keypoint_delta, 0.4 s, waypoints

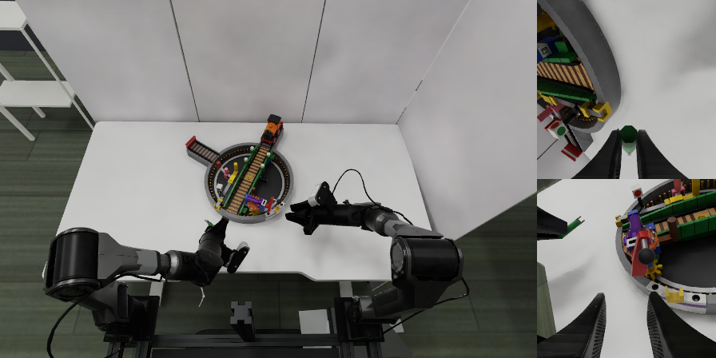R 89 801 361, -85 47 24, 41 31 85, 28. L -133 844 318, -6 75 66, -52 55 -66, 10. Camera 939, 2 86 51, 100 -3 0

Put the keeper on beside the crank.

R500500500498499496502501504 L525465518543497504513503495
